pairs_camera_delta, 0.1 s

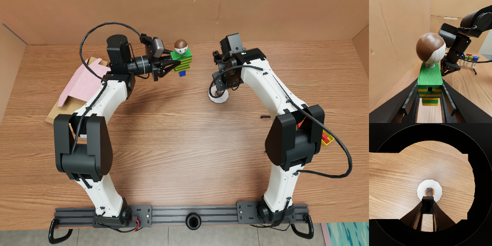R 148 -152 790, -9 7 99, 95 -31 11, 20. L -29 -214 671, 95 -25 20, 31 89 -33, 34. Camera 784, 0 -35 -94

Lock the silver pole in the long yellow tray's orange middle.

R: position x=+3 y=+5 z=-3 rotation rx=+0.0 ry=-0.3 rz=-0.7 grip=-7 | L: position x=+0 y=+0 z=+0 rotation rx=-0.1 ry=+0.0 rz=+0.0 grip=-10
